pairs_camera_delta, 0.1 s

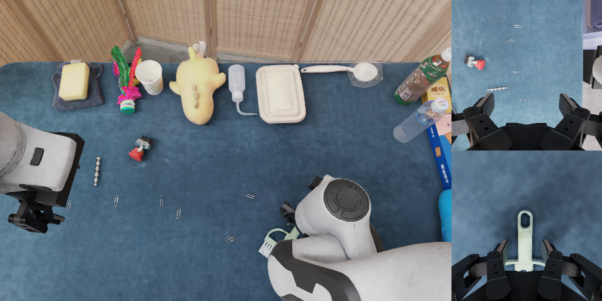R 184 192 794, 0 36 93, 81 55 -21, 45. L -271 69 539, 1 36 93, -12 93 -36, 85. Camera 834, 0 -36 -93

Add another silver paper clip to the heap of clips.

R: position x=-6 y=-9 z=-15 rotation rx=+0.0 ry=+0.2 rz=+0.9 grip=+1
